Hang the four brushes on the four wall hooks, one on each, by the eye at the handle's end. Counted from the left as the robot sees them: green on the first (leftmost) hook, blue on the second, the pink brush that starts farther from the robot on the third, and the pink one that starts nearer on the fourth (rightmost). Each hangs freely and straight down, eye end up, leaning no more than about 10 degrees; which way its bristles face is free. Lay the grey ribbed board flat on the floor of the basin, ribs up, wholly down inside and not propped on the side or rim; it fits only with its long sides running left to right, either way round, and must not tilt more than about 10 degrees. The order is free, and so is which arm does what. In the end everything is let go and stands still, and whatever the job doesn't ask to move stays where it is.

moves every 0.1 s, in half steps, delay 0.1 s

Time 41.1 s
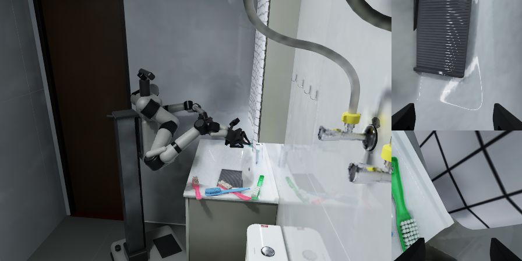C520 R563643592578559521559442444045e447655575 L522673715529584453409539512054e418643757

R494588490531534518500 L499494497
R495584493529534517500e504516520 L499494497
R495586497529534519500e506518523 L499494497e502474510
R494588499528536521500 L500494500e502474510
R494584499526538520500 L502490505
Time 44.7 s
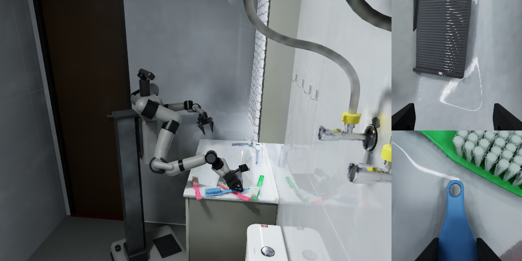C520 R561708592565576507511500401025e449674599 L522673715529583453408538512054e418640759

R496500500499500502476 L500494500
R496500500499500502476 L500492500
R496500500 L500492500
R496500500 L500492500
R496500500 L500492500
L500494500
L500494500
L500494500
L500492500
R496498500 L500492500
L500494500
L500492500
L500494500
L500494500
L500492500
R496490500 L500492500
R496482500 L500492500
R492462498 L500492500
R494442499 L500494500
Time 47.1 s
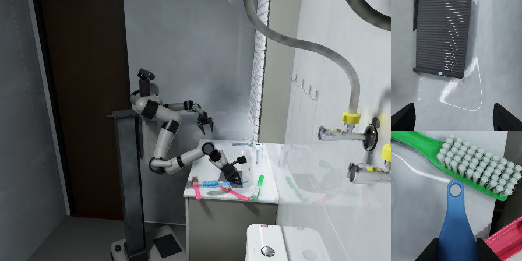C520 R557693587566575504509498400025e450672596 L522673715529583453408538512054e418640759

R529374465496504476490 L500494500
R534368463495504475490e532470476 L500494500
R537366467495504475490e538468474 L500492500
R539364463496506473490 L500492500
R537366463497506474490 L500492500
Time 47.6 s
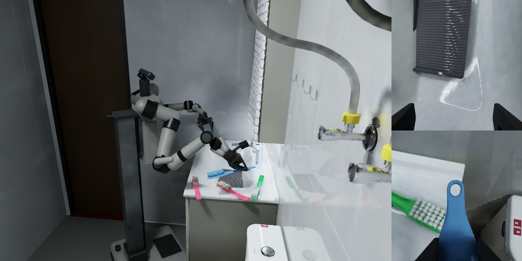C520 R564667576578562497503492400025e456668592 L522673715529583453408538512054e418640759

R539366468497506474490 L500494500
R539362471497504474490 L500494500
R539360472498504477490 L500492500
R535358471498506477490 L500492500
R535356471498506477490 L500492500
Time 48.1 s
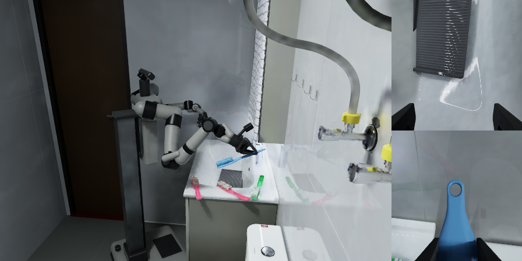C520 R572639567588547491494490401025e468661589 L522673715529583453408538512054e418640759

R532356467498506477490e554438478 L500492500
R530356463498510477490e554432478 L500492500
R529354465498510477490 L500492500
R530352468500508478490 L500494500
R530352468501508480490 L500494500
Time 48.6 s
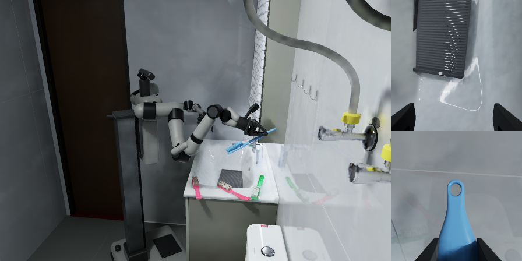C520 R580611558593534484485492401025e481648585 L522673715529583453408538512054e418640759

R525350468503508481490 L500492500
R521348463502508483490 L500492500
R516348463503508486490 L500492500
R512346463504506488490 L500494500
R501344462504504493490 L500492500
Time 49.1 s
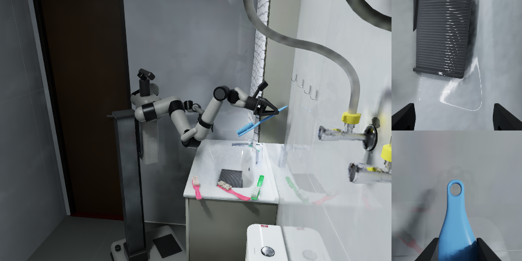C520 R588584550594526480480498402025e493626582 L522673715529583453408538512054e418640759

R491342460504502497490 L500492500
R479346462504496502490 L500492500
R466350461505492503490 L500494500
R459372466502492501490 L500492500
R458390477501490498490 L500492500
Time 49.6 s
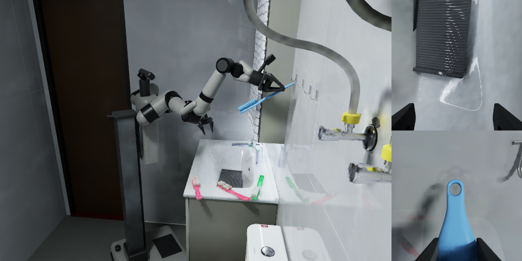C520 R587557540593533481480501402025e492595578 L522673715529583453408538512054e418640759

R472422488501492498490 L500494500
R480442495502494496490 L500494500
R487456503501494494490 L500492500
R493466505501494494490e485480495 L500492500
R495472506500496496490e489484495 L500494500
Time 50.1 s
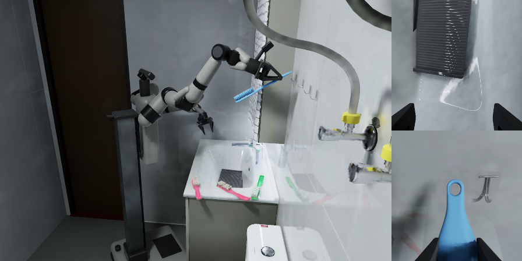C520 R582547536593534486484501401025e486580577 L522673715529583453408538512054e418640759

R493476501 L500494500
R495478502 L500492500
R496478503 L500492500
R496480503 L500492500
R496484503 L500492500
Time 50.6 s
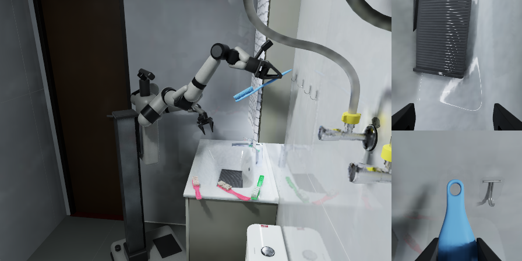C520 R582546537593534487485501401025e485579576 L522673715529583453408538512054e418640759

R499490502 L500492500
R500492500 L500494500
R500490500 L500492500
R499490502 L500492500
R500492500 L500492500
R500494500 L500494500
R500492500 L500494500
R500492500 L500492500
R502494501 L500492500
R500492500 L500494500
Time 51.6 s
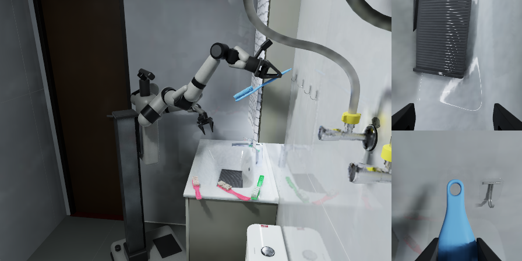C520 R582545537593533487485502401025e485579576 L522673715529583453408538512054e418640759

R500492500 L500494500
R501502489 L500492500
R503512477 L500492500
R507526468 L500492500
R512536463 L500492500
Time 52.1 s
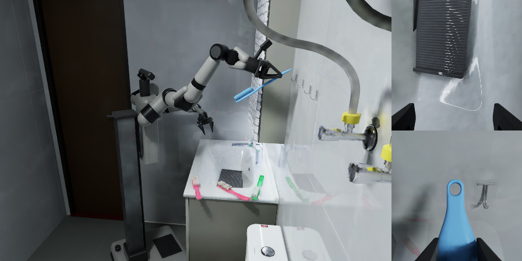C520 R582546535594532487486501401025e485581576 L522673715529583453408538512054e418640759

R513536466499500497490 L500492500
R511530470 L500494500
R513528478500500496490 L500494500
R517526488500500496490 L500492500
R513516493 L500492500
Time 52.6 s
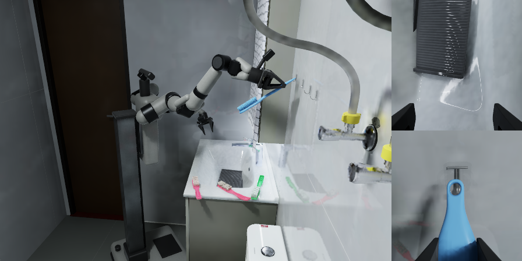C520 R584554527595529486485502401025e487588575 L522673715529583453408538512054e418640759

R512508499497500496490 L500492500
R506500496 L500494500
R504498496498500495490 L500494500
R504498497 L500492500
R504498497 L500492500
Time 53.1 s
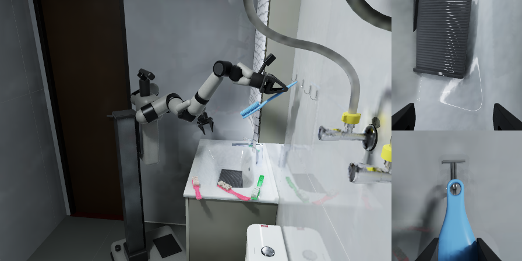C520 R586556526596525487486502401025e489593575 L522673715529583453408538512054e418640759

R503494499 L500492500
R500492500 L500494500
R501494498 L500494500
R500494500 L500492500
R500492500 L500492500
R500494500 L500492500
R500492500 L500492500
R501492498 L500492500
R501494498 L500492500
R500494500 L500494500
R498492499 L500494500
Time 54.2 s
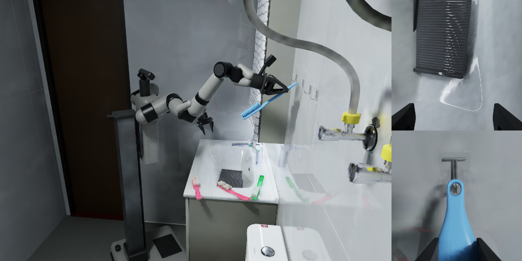C520 R586557526596525487486502401025e489594575 L522673715529583453408538512054e418640759

R498492499 L500492500
R500494500 L500492500
R500494500 L500494500
R502494501 L500492500
R505494503 L500492500
R508496502499500497490 L500494500
R508496502 L500494500
R507498504 L500492500
R507496504500500496490 L500492500
R508496502 L500492500
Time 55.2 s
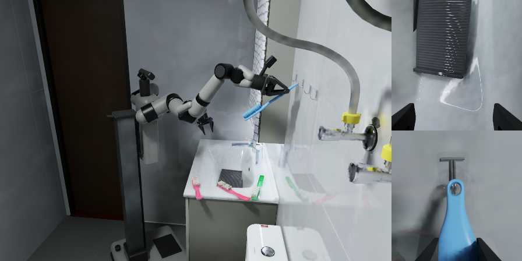C520 R587558526596523486485502401025e489595575 L522673715529583453408538512054e418640759

R508498502 L500494500
R508498502499498497490 L500492500
R508500502 L500492500
R508504502500498496490 L500492500
R508502502 L500494500
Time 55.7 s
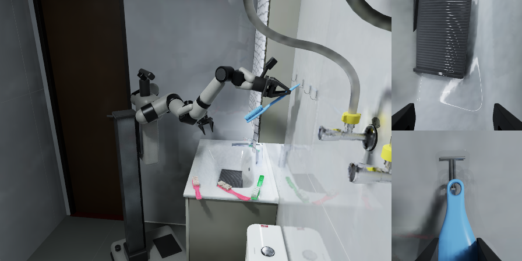C520 R589559526597521486485502401025e490597575 L522673715529583453408538512054e418640759

R509502500498500495490 L500494500
R509502500 L500492500
R509502500497500487490 L500492500
R508500502496500480490 L500492500
R509506500497500479490 L500494500
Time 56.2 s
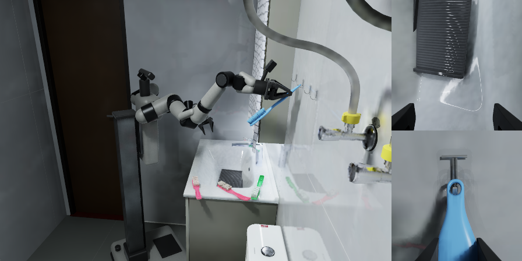C520 R590560526598513486486502401025e491603576 L522673715529583453408538512054e418640759

R511508501496500480490 L500494500
R509506500497500479490 L500492500
R511508501496498476490 L500492500
R512508499497498474490 L500492500
R513508500498500472490 L500492500
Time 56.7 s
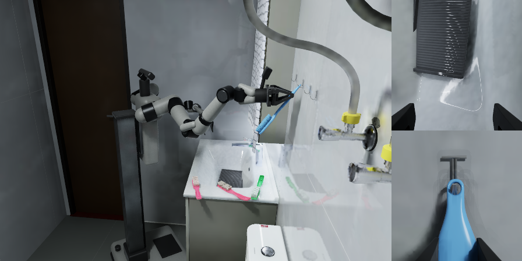C520 R592562526599492486486502401025e493616579 L522673715529583453408538512054e418640759

R513506502496500471490 L500492500
R512504504496498471490 L500492500
R513502502498498472490 L500494500
R514502503498498472490 L500494500
R512502504500496482490 L500492500
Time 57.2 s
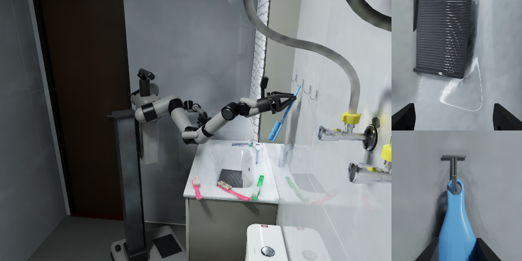C520 R595563525593467486485500401025e494626583 L522673715529583453408538512054e418640759

R505498503503496495490 L500492500
R503494504 L500494500
R503494504 L500494500
R503494504 L500492500
R503494504 L500492500
R503494504 L500492500
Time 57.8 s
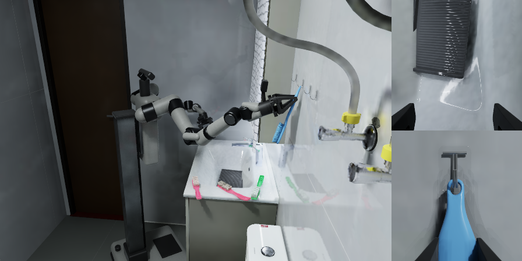C520 R595564525592462486486501401025e495627584 L522673715529583453408538512054e418640759

R501494503 L500494500
R501494503 L500494500
R502494501 L500492500
R502494501 L500492500
R502494501 L500492500
R502494501 L500492500
R502494501500500500514 L500492500
R502494501500500500514 L500494500
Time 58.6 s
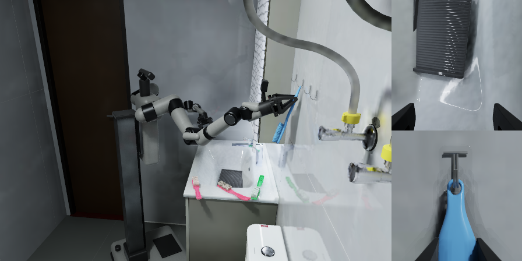C520 R595564525592462487486502401025e495627584 L522673715529583453408538512054e418640759

R500494500500500500513 L500494500
R498492499 L500494500
R498490499 L500492500
R498490499 L500492500
R498492499 L500492500
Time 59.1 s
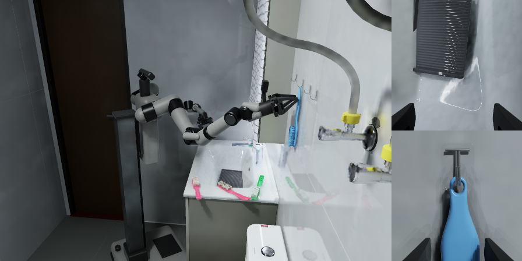C520 R596564526592463487487502401037e495627584 L522673715529583453408538512054e418640759

R491492500 L500494500
R484490501 L500494500
R469492504 L500492500
R460498509 L500492500
R452508511498498504500 L500492500
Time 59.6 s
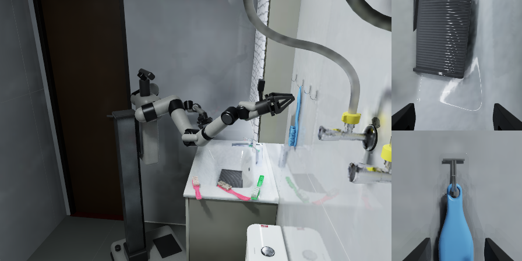C520 R591563526591462486486502401037e493630584 L522673715529583453408538512054e418640759

R455520518496494507500 L500492500
R467546526492488512500 L500492500
R478564534490484515500 L500494500
R488592546486480520500 L500494500
R490604551481480520500 L500492500
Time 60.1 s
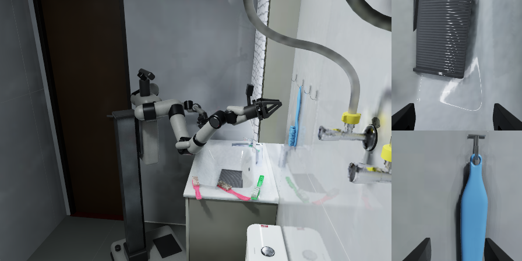C520 R582573532595468497495495400037e485641583 L522673715529583453408538512054e418640759

R491614558478478521500 L500492500
R488614559478478522500 L500492500
R486610560475478523500 L500494500
R487606561475478523500 L500494500
R487608561475478523500 L500492500
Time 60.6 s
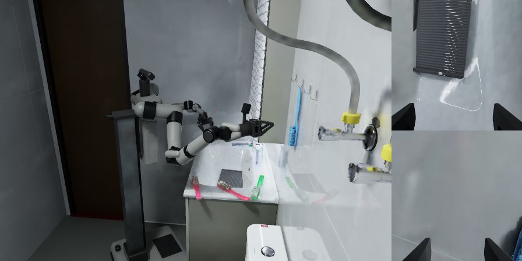C520 R579600547597487522519478404037e471654583 L522673715529583453408538512054e418640759

R488612559474478525500 L500492500
R486616560475476528505 L500492500
R483614556473478527505 L500492500
R480612557472478524500 L500492500
R479612559473478522500 L500494500
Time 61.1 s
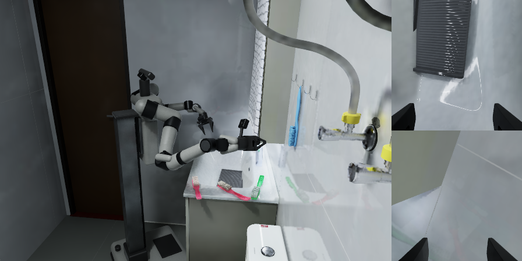C520 R575628562590513542543465417040e458659581 L522673715529583453408538512054e418640759

R477610560473480522500 L500494500
R477610560473480522500 L500492500
R479606563473478522500 L500492500
R482606567475476523500 L500492500
R492598574476474521500 L500494500
